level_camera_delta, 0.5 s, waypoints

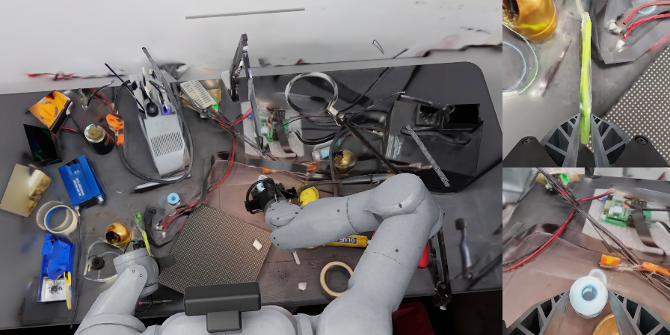R 30 1267 475, -20 70 69, 96 -1 29, 35. L -272 1285 244, -9 97 23, 94 0 34, 9. Camera 1335, 0 92 39, 100 0 0

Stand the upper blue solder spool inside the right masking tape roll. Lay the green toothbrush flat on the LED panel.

R522465453501505501465 L517478499500525500491
